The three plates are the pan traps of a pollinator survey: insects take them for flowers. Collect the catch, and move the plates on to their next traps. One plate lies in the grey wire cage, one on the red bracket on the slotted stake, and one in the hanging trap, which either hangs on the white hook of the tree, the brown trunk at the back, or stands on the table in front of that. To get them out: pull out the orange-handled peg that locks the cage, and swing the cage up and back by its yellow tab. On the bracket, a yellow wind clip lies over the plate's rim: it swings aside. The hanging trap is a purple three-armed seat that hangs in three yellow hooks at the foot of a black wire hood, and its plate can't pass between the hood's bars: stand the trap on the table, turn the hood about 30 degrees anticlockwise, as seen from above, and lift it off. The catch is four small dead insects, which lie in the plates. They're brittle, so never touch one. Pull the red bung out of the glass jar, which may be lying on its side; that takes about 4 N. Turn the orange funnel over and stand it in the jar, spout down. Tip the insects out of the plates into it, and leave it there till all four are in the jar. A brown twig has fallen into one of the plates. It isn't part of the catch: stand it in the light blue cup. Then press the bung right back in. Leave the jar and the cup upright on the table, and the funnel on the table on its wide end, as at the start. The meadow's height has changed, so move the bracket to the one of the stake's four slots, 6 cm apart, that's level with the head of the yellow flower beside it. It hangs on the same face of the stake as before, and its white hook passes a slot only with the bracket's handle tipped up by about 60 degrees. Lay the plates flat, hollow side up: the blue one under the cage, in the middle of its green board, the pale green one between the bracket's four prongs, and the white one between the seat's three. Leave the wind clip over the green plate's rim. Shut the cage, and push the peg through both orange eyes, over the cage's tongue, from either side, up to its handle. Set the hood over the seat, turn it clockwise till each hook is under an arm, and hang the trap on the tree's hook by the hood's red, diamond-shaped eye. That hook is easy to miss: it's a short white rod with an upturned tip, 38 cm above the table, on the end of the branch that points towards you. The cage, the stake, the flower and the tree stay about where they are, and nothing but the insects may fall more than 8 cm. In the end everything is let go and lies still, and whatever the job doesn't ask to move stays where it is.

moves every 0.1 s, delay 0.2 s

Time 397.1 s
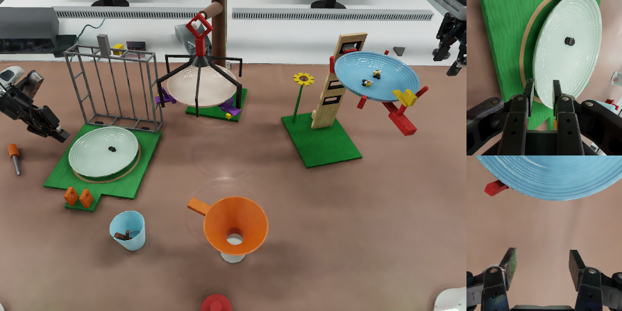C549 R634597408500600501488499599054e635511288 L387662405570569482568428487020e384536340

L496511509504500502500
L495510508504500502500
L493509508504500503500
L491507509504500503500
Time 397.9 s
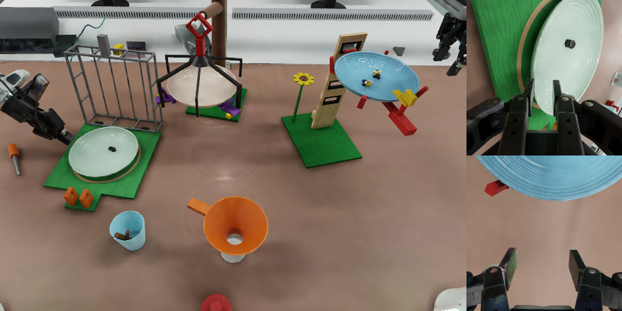C549 R634597408500600501488499599054e635511288 L389664405570569481567427487020e385537341

L490504508504500502500
L490504508504500502500
L490504508504500502500
L490504508504500502500
L491504507503500502500
L493503505
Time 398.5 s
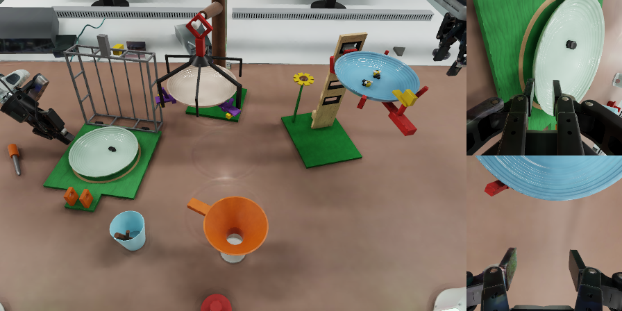C549 R634597408500600501488499599054e635511288 L389665406570569482568428486020e384537341

L496502504
L497501503
L498501503
L498501503
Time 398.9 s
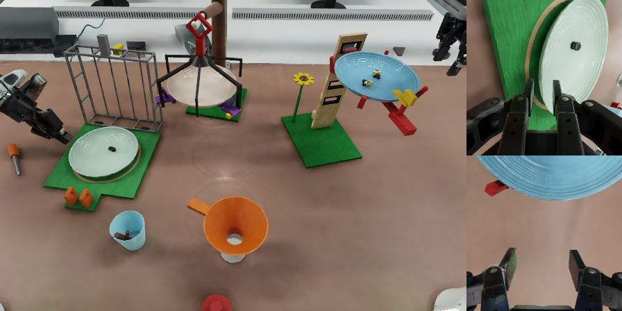C549 R634597408500600501488499599054e635511288 L387665406569570483568429485020e384537342

L498501503
L498501503
L498501503
L499501502
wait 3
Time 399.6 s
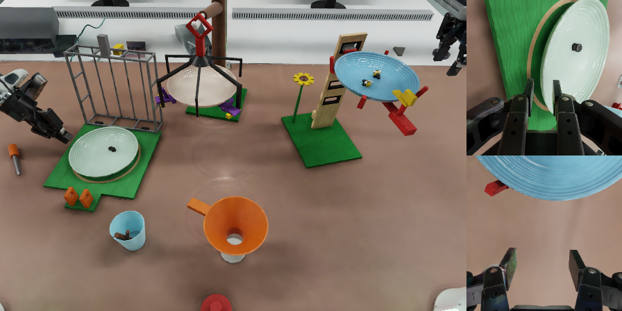C549 R634597408500600501488499599054e635511288 L387666407569571484569429484020e384537342

hold
L502503499
L505506498
L508509497
L511511496
L510509496
L510508495
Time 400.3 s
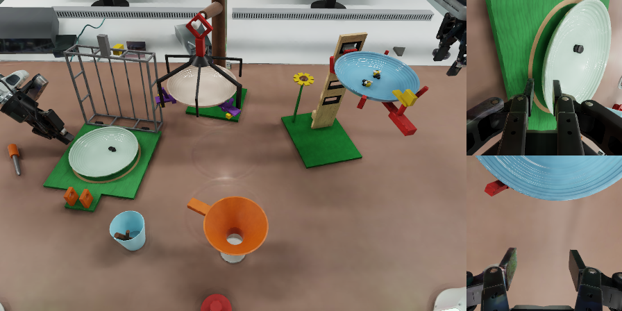C549 R634597408500600501488499599054e635511288 L387667407569570484569429484020e385538342

L510507495
L510507495
L510507494
L511508494
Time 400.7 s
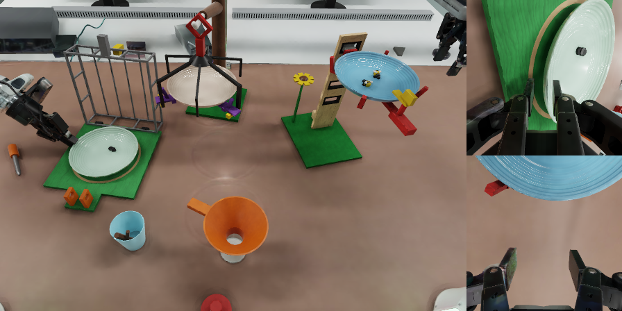C549 R634597408500600501488499599054e635511288 L389669407569570484569429484020e385539343

L510508493
L508505493
L506503493
L505501494
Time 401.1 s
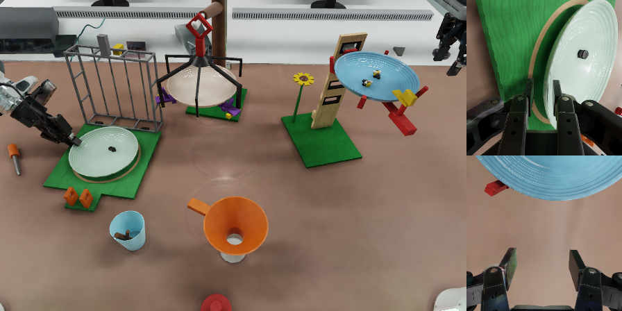C549 R634597408500600501488499599054e635511288 L391671407569570484569429484020e386540344

L504500494
L504500494
L505500494
L505500494
L504500494
L503499495
L502497497
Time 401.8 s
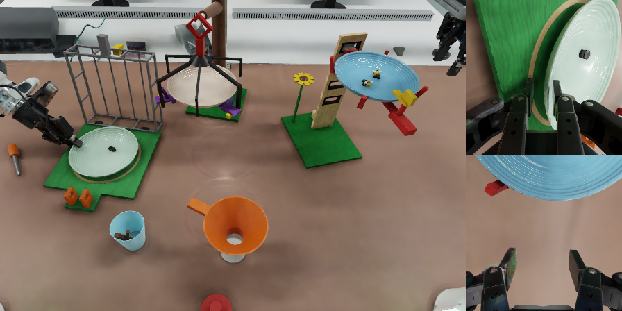C549 R634597408500600501488499599054e635511288 L392672407569571483569429484020e387540344

L502497497
L502497497
L502497497
L502497497
L502497497
L501497497
L501497498
L500497499
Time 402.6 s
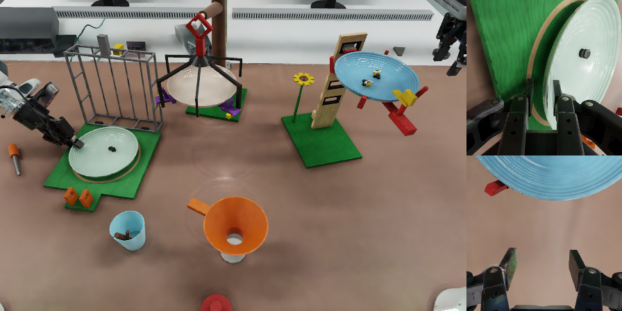C549 R634597408500600501488499599054e635511288 L393673406569571483569429484020e387540344

L499497501
L499498502
L499498502
L499499501
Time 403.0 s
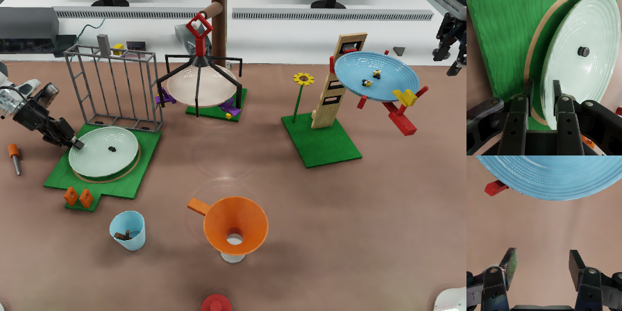C549 R634597408500600501488499599054e635511288 L393672405569571484569429484020e387539343

L499499501
L499499501
L499499502
L499499502
L499499502500500500480
L499499502500500500480
L499499502500500500481
L499499502
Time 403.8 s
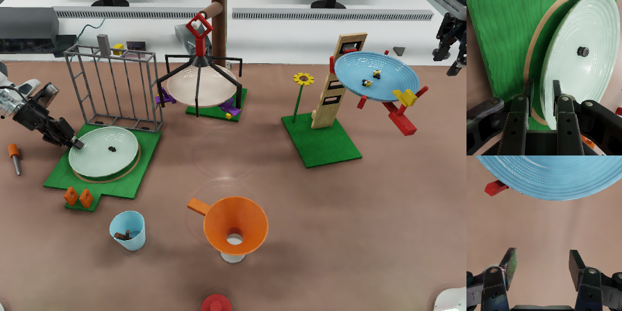C549 R634597408500600501488499599054e635511288 L393672405569571484569429484012e387539343

L499499501
hold
hold
hold
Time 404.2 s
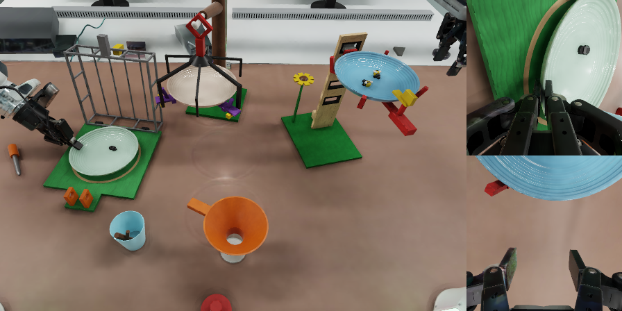C549 R634597408500600501488499599054e635511288 L393672405569571484569429484004e387539343

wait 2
L499491501
L499482501
L499471501
L498463498
L501451492
L505442486497500501497
L515433478496501500497
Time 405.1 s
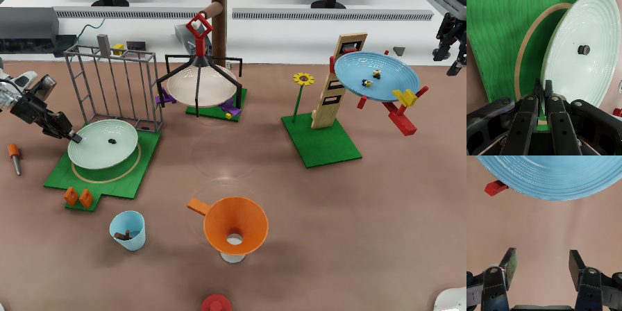C549 R634597408500600501488499599054e635511288 L393666408569571486569429482004e386535339

L524427471496502500497
L533427463496503500497
L538430459496504500497
L538446459497504501497
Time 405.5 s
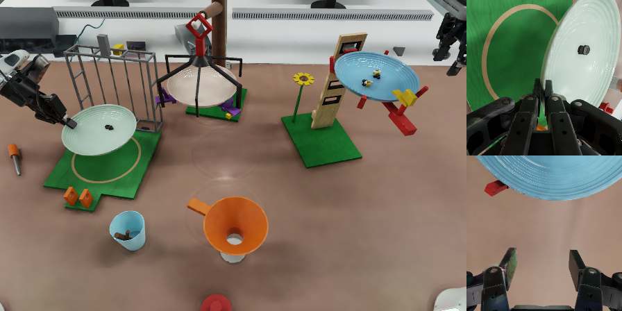C549 R634597408500600501488499599054e635511288 L398648405569571485568430481004e382525328

L535461461498503502497
L532473464498502502497
L523484472498502502497
L524489473498502503497
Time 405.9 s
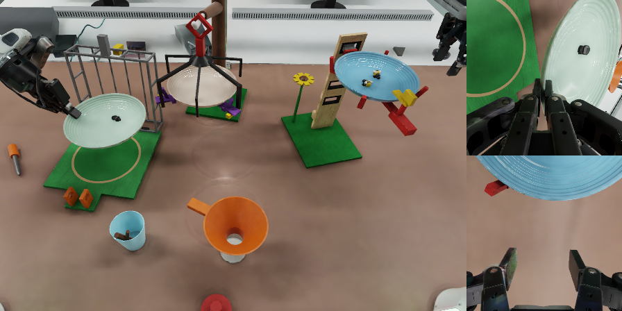C549 R634597408500600501488499599054e635511288 L410631396569570481566428478004e377516311

L527491473498502503497
L532491471498503504497
L526492475498502503497
L527493474498502503497
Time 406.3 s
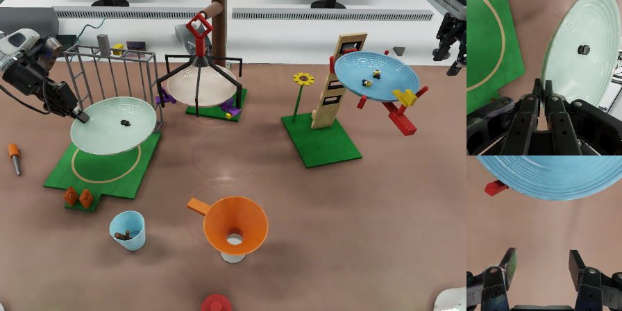C549 R634597408500600501488499599054e635511288 L419627388569569479565428476004e373513303

L527495473498502503497
L531496471498503503497
L526496476498502503497
L528497476499502503497
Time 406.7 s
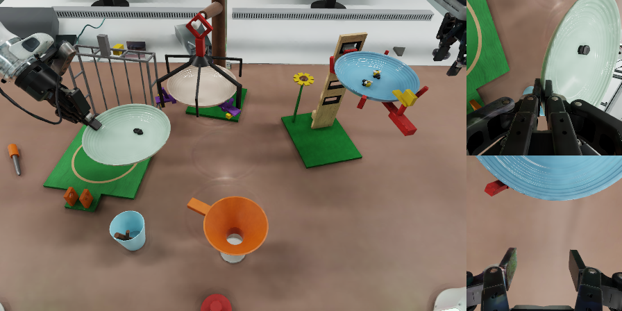C549 R634597408500600501488499599054e635511288 L429626380568569476564428474004e371512298

L530497476499501502497
L534498474499501502497
L529497479
L532497478498500501497
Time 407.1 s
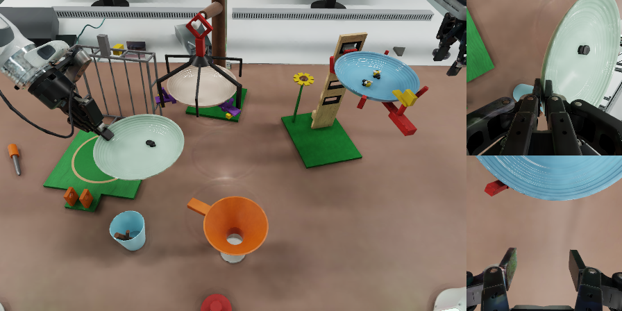C549 R634597408500600501488499599054e635511288 L438627373566571473564429471004e371512295

L534497478498500500497
L539498475498501500497
L533498480
L533499480
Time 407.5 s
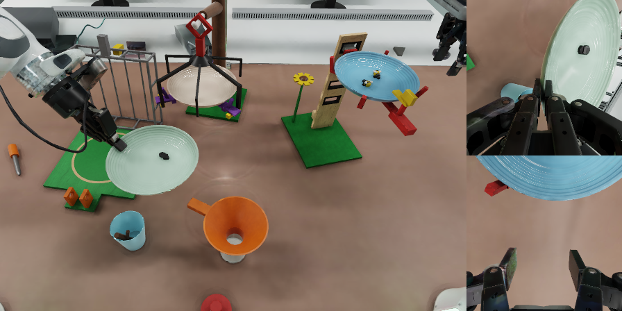C549 R634597408500600501488499599054e635511288 L447628365564571471564430468004e371511293

L531499482498499500497
L529498482
L527498484498499500497
L523497487
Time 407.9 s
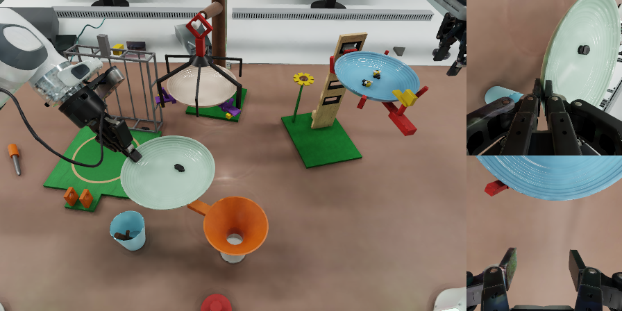C549 R634597408500600501488499599054e635511288 L456629359563571469563430466004e372511292

L517497492
L515497494498498500497
L514497495
L514497495
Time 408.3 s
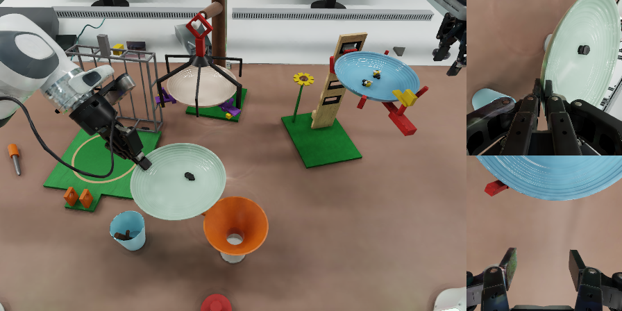C549 R634597408500600501488499599054e635511288 L462629354562571468562430465004e373511292

L514497495498498500497
L514497495
L514498495497498501497
L513498496497498501497
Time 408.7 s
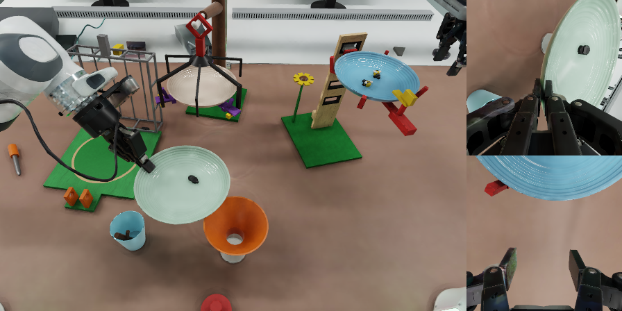C549 R634597408500600501488499599054e635511288 L464629353562571468562430465004e374511292

L511498498498498501497
L509498500498498500497
L508498502498497500497
L508498502498497500497
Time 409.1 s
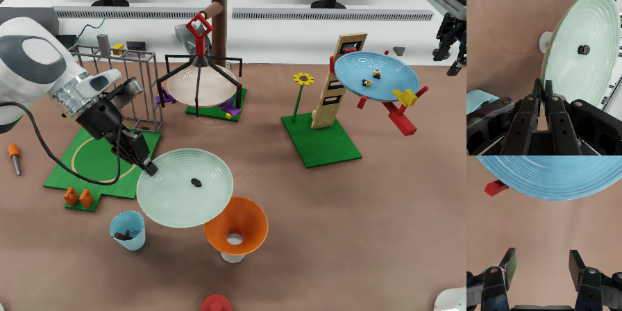C549 R634597408500600501488499599054e635511288 L466629351562571467562430464004e374511292

L507498502498497500497
L507498501498498500497
L507498501498498500497
L507498501498498500497
L507498501498498500497
L507498501498498500497
L506498501498498501497
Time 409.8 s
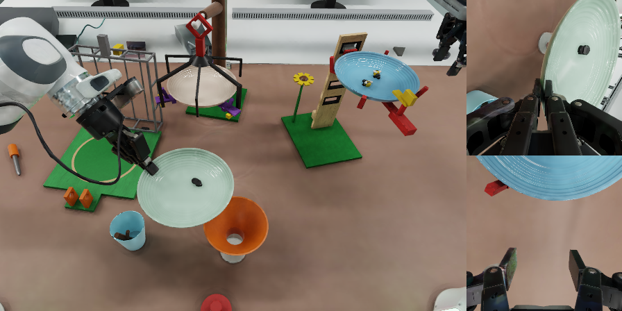C549 R634597408500600501488499599054e635511288 L466629351562571467562430464004e374511292

L505499502
L504499503
L504499504
L503499504
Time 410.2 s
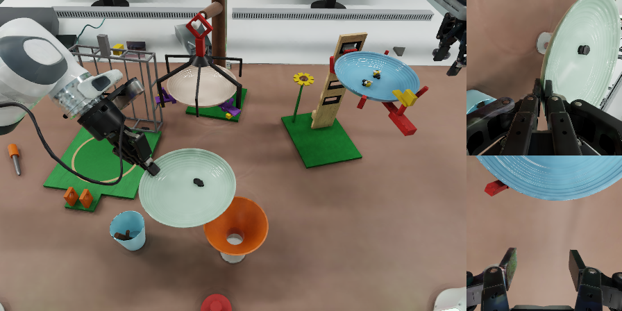C549 R634597408500600501488499599054e635511288 L467629351562571467562429466004e374511291

L503499504
L503499504
L503499504
L503499504
L503499504
L503500503
L502501502
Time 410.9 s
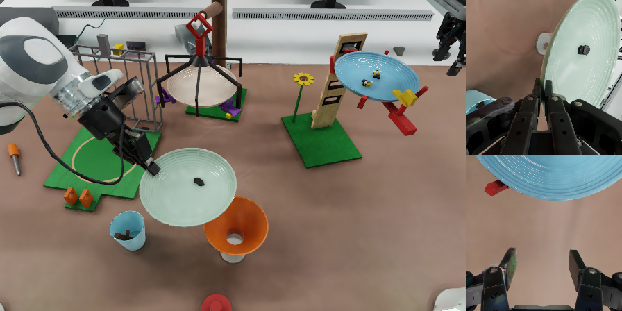C549 R634597408500600501488499599054e635511288 L467629351563571467562429467004e374511291

L501502501
L500503501
L500503501
L500503501
L500503501
L500503501
L500503501
L500502501
hold
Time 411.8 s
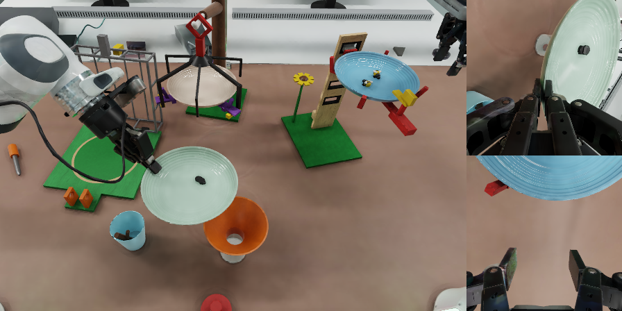C549 R634597408500600501488499599054e635511288 L468628351563571467563429467004e375511292

hold
hold
hold
hold
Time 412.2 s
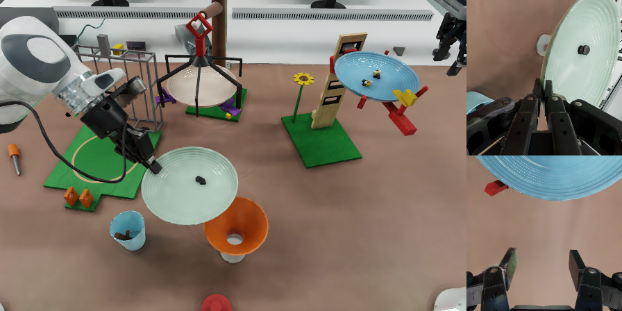C549 R634597408500600501488499599054e635511288 L468629352562571467563430467004e375511292

L499496498502501502497
L499493497504501505497
L499485497508502511497
L497477495511502517497
L498471495512502517497
L498469494511501514497
L496473495510500512497
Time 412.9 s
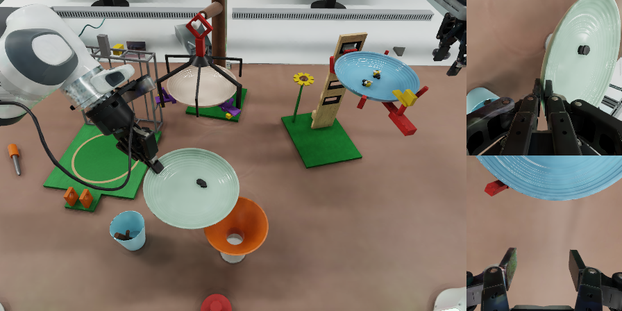C549 R634597408500600501488499599054e635511288 L469627351552580470571440462004e375511290

L494479497509500512497
L493482499509500512497
L494483500509500512497
L495483500508500512497
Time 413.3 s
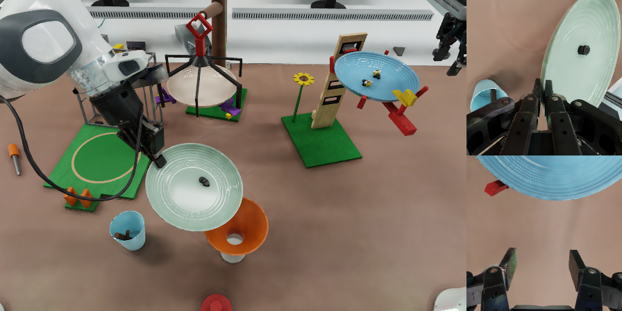C549 R634597408500600501488499599054e635511288 L471620349540589477577454457004e372511285

L494482499507500512497
L494482497507500513497
L493482498507500513497
L494482498507500514497
